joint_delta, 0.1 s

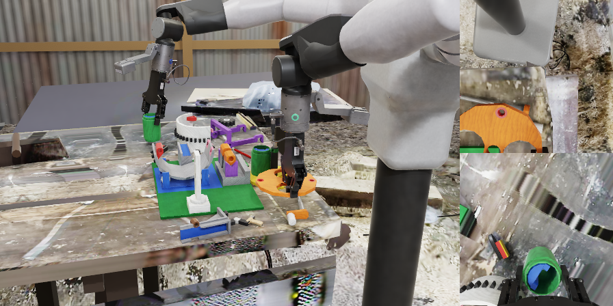R joints 94 29 -119 -32 58 44 57, 625 -319 86, 20 14 -97, 61 -79 2, 51. L joints -118 52 132 -122 2 -16 -64, 299 179 73, 0 -2 -100, -18 98 -2, 8. Camera 489 1137 531, -6 -93 -36, -100 6 0

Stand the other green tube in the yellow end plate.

R549479479499464457571460 L500500500500500500500492
